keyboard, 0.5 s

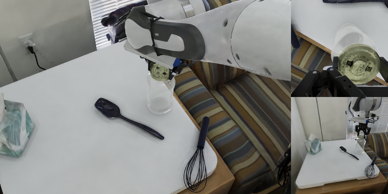R 45 759 640, 0 100 -2, -86 1 51, 65. Camera 929, 0 81 59, 100 0 0

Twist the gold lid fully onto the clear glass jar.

> x40
